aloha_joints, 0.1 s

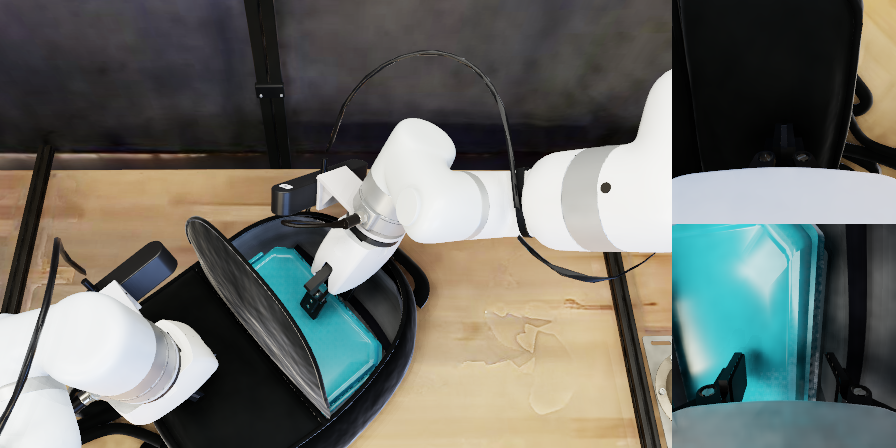R joints 13 20 -34 58 63 42 -19, 123 -12 69, -33 39 -86, 55 -66 -51, 61. L joints 64 -38 -65 37 -37 54 -104, -13 155 139, 8 -10 -99, -62 77 -13, 0. Camera -192 -15 950, 44 -1 -90, -2 -100 1
[1.112, -0.656, -1.129, 0.645, -0.650, 0.942, -1.814, 0.00, 0.222, 0.356, -0.592, 1.011, 1.101, 0.737, -0.332, 0.69]

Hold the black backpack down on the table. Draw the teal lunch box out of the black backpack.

[1.116, -0.650, -1.140, 0.637, -0.653, 0.933, -1.813, 0.00, 0.114, 0.376, -0.529, 0.996, 1.348, 0.816, -0.575, 0.63]
